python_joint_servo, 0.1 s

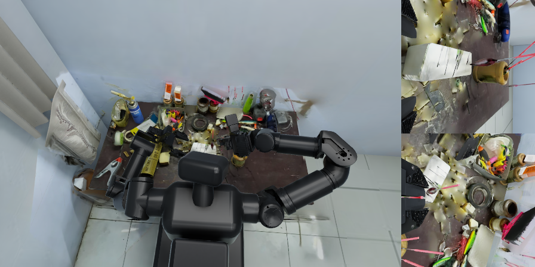R joints 52 -121 -62 -143 -147 16 -56, 379 -81 249, 52 26 -81, 38 -92 -6, 3. L joints -16 32 -15 -96 4 14 -83, 411 101 67, -4 -86 -50, -100 5 1, 82. Camera -181 2 1260, 50 3 -86, 7 -100 1
right.servo_j([0.907, -2.116, -1.075, -2.498, -2.561, 0.280, -0.981])
right.gripper.move(0.003)
left.servo_j([-0.276, 0.563, -0.263, -1.679, 0.061, 0.240, -1.449])
left.gripper.move(0.082)

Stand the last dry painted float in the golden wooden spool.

right.servo_j([0.859, -1.927, -1.043, -2.478, -2.434, 0.518, -0.831])
right.gripper.move(0.000)
left.servo_j([-0.229, 0.597, -0.222, -1.784, 0.089, 0.296, -1.455])
